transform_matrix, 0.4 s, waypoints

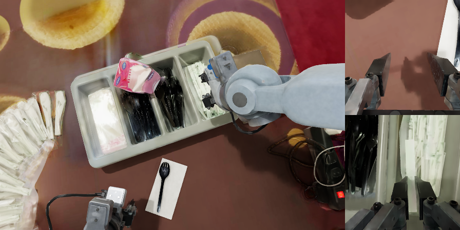R 527 -155 134, 30 4 -95, 23 -97 3, 10. L 279 154 98, 25 -9 -96, -34 -94 0, 45. Camera 330 1 782, 25 -5 -97, -20 -98 0
right matrix: 0.926 0.233 0.296 0.527 0.230 -0.972 0.044 -0.155 0.298 0.027 -0.954 0.134; gripper: 0.010
left matrix: 0.906 -0.344 0.248 0.279 -0.332 -0.939 -0.088 0.154 0.263 -0.002 -0.965 0.098; gripper: 0.045

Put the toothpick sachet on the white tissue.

right matrix: 0.945 0.142 0.296 0.470 0.139 -0.990 0.031 -0.113 0.297 0.012 -0.955 0.135; gripper: 0.000
left matrix: 0.906 -0.344 0.247 0.286 -0.333 -0.939 -0.089 0.185 0.263 -0.002 -0.965 0.115; gripper: 0.050
